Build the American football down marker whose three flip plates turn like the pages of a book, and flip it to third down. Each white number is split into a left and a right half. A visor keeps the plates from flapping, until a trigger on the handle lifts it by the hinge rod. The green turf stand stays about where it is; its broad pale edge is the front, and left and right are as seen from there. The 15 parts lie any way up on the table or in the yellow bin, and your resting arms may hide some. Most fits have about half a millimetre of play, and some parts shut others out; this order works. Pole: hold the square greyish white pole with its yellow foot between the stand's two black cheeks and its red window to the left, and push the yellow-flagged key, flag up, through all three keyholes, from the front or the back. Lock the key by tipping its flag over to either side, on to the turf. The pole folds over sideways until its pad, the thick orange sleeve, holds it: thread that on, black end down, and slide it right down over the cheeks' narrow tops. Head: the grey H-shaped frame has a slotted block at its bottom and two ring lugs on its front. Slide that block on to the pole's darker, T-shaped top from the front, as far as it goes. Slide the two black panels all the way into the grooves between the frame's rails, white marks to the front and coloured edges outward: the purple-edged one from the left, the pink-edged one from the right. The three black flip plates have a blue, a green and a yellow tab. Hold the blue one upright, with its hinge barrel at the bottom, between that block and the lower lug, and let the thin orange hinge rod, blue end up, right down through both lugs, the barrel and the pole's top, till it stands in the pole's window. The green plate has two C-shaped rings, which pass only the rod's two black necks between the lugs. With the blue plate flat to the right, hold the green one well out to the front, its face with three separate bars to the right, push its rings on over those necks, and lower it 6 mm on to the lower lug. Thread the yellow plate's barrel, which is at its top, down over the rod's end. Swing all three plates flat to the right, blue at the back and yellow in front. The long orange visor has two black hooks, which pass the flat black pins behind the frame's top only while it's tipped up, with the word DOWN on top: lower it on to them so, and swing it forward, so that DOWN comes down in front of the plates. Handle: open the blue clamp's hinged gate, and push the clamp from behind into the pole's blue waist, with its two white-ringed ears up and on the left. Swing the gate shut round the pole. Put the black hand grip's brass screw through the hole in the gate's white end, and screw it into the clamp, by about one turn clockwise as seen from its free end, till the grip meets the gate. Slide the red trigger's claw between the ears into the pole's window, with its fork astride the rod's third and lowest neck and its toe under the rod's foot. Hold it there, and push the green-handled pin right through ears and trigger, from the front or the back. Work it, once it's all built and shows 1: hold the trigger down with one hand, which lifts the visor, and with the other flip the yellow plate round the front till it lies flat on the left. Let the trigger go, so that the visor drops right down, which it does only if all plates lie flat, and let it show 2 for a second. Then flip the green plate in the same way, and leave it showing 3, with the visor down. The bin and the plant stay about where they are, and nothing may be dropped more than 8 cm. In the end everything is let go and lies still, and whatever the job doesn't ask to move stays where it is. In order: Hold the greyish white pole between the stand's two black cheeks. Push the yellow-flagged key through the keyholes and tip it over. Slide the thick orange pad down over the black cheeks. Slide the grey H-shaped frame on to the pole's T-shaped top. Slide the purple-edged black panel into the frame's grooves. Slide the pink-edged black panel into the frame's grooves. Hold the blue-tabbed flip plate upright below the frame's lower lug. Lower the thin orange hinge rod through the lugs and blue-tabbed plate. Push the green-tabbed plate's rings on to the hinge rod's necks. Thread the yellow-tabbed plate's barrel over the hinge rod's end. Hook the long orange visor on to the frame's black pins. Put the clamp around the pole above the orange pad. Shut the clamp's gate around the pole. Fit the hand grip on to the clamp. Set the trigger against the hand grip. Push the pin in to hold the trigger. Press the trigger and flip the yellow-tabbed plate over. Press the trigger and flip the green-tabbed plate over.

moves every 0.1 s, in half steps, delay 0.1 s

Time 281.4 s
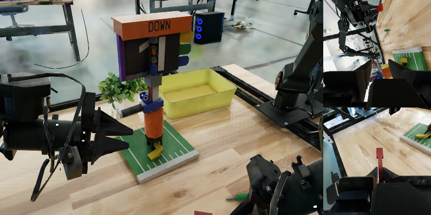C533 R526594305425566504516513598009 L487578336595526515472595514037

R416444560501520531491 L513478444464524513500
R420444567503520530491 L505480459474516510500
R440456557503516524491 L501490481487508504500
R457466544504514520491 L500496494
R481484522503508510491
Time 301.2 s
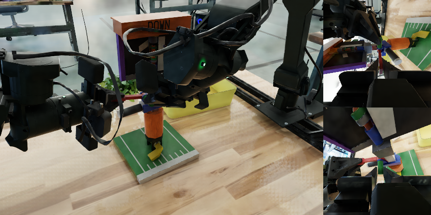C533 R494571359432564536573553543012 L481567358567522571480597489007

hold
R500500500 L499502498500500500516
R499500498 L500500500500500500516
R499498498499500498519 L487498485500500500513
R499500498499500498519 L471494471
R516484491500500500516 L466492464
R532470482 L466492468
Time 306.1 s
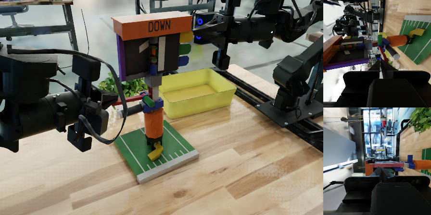C533 R519539384404496472496600497000 L478565356561526575477596486000

L498510499
L498512501
L498512501
L498512499
L498512501
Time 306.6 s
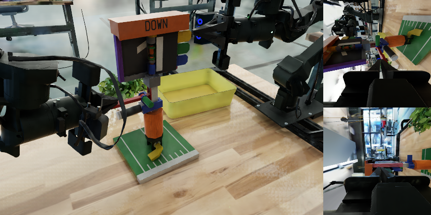C533 R519539384404496472496600497000 L477568356561525575477596486000

L500512500
L500512500
L499512498
L498512501
L498514501
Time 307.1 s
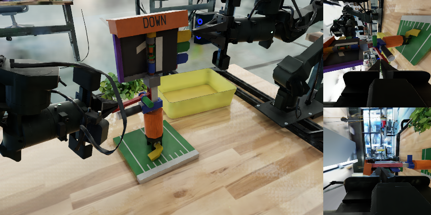C533 R519539384404496472496600497000 L477570356561525575477596486000

L500510500
L500506500
hold
hold
hold
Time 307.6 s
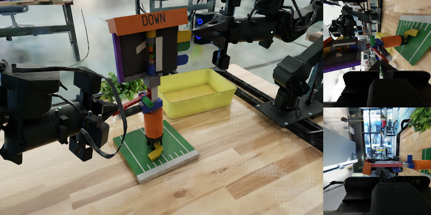C533 R519539384404496472496600497000 L477571356561526575477596486000

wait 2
R490496493503502495500
R478492483505506490500
R469490478503504495500
R465496479
R485500469500504500500
R509498460500510500500
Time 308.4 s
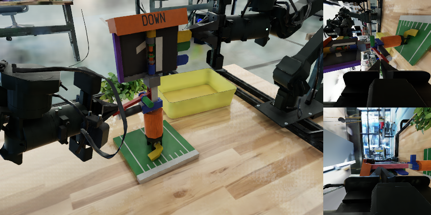C533 R513538378403500474500600499000 L477571356561526575477596486000

R516500456500516500500
R514500454499518498500
R508500450499518498500
R503498447498518501500
R495498447498520501500
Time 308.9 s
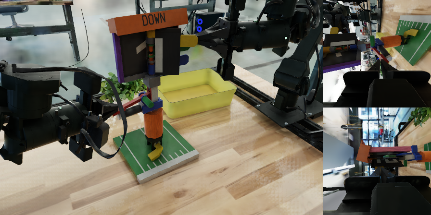C533 R515538365401500488500600499000 L477571356561526575477596486000

R487496450500520500500
R480498454500520500500
R474498453498520501500
R467498458498520501500
R462496463500520500500
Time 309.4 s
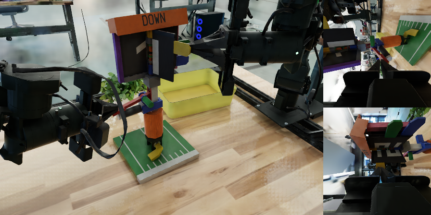C533 R511538354400500504500600499000 L477571356561526575477596486000

R457498469500520500500
R453498474500520500500
R449500484500520500500
R447496489500518500500
R445498497500518500500
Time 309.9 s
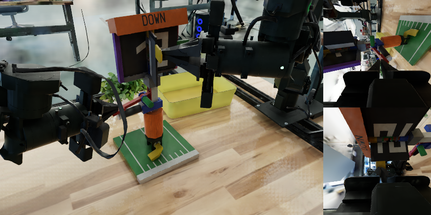C533 R498538347403500522499600499000 L477571356561526575477596486000

R446498501500520500500
R447498511500520500500
R449498517500520500500
R452498527500522500500
R455498532500522500500
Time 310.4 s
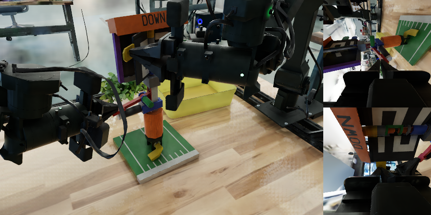C533 R485538351408500539499600499000 L477571356561526575477596486000

R467498529500518500500
R478500523500512500500
R485500519500510500500
R487500519500508500500
R493498510
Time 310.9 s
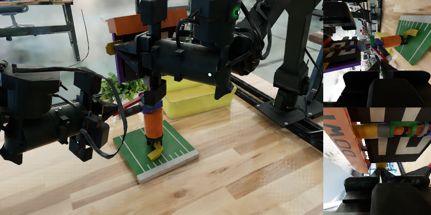C533 R479538357413499549499600499000 L477571356561526575477596486000

R497500503
R505498490
R511500480
R515500473
R512500476
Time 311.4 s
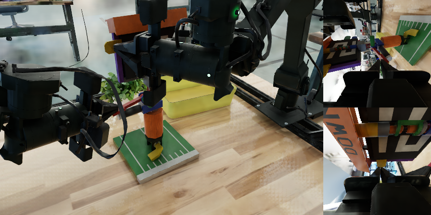C533 R480538355413499550499600499000 L477571356561526575477596486000

R507500488
R503500495
hold
hold
hold
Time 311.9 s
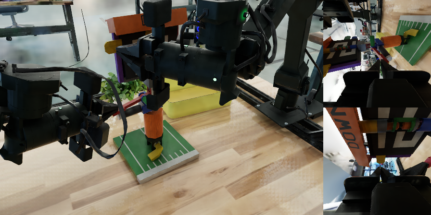C533 R481538353413499550499600499000 L477571356561526575477596486000

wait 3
L497492497502500501500
L495480497504500499500
L498474499
L500474500
L502472501
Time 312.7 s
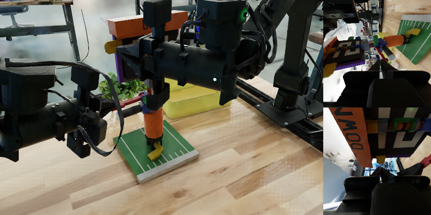C533 R481538352413499550499600499000 L477567355561524575476596488000

L502472501
L500482500
L500492500
hold
hold
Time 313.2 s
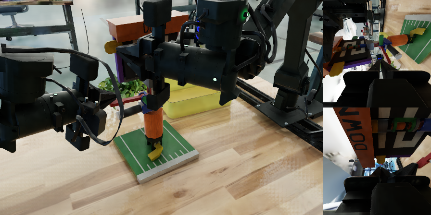C533 R481538352413499550499600499000 L477564355561524575476596488000

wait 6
R527490494494490502500
R552484487488478503500
R589474491482464503500
R611470501480456502500
R617468528483456499500
R610472549488460495500
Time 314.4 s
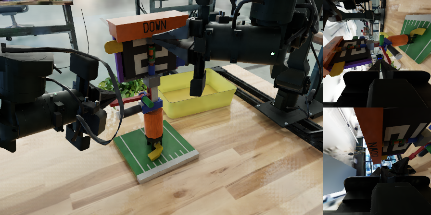C533 R503530353403503522500599485000 L477564355561524575477596488000

R595476574500468492500
R585476590505476490500
R569500601514478485500
R560522603522474481500
R520568573523464472500
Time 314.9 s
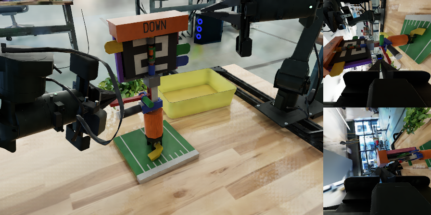C533 R523527376401514500514599493000 L477564355561524575477596488000

R485602542521458467500
R470592519510464472500
R470568511503474480500
R482530503499486490500
R494508500499494498500
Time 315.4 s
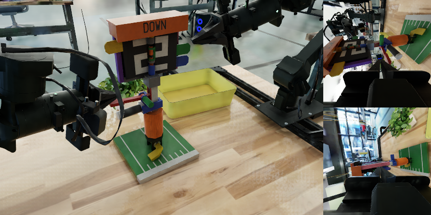C533 R518546382409535477534594507000 L477564355561524575477596488000

hold
hold
hold
hold
L500506500
L500508500
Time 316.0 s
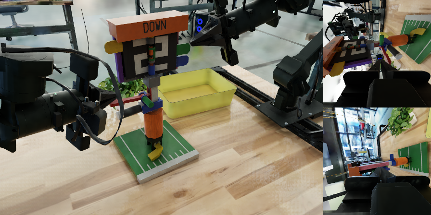C533 R518546382409534477534594508000 L477564355561524575477597488000

L500512500499500498500
L500508500
L498510501
L498512499
L498510501
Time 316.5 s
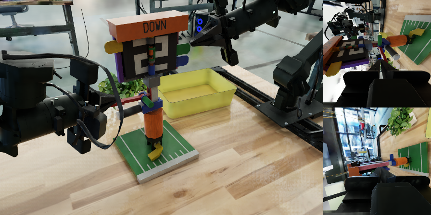C533 R518546382409534477534594508000 L477566355561523575478597488000

L500510500
L498514501
L499512498
L499510498
L498512501
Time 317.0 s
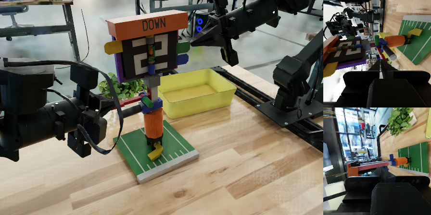C533 R518546382409534477534594508000 L477568355562523575478597488000

L500512500
L500512500
L498512501
L500512500
L500512500
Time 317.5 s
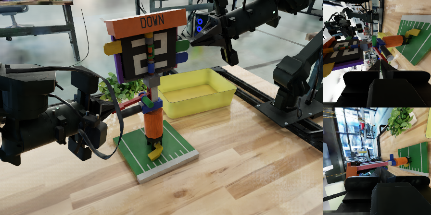C533 R518546382409534477533594508000 L477571355561523575478597488000

L500510500
L500506500
hold
hold
hold
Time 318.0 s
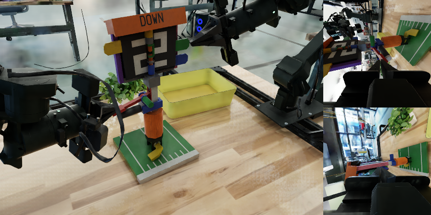C533 R518546382409534477533594508000 L477572355561523575478597488000

hold
R488498493501500498500
R473496485503500495500
R472496477
R480500475500504500500
R498502463500510500500
R514500454499516498500
